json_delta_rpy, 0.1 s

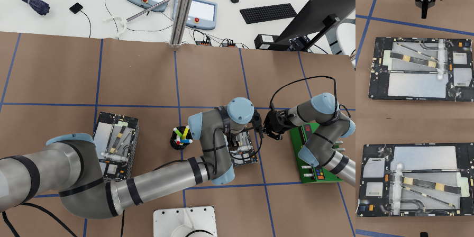R 425 -370 108, -3 25 -97, 99 14 1, 0. L 396 -175 151, 3 -25 -97, -99 -14 1, 88. Camera 149 195 980, 36 -18 -92, -7 -98 17

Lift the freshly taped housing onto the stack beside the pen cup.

{"right": {"position": {"x": 0.0, "y": 0.2, "z": -2.8}}, "left": {"position": {"x": 0.0, "y": -0.1, "z": -5.4}}}
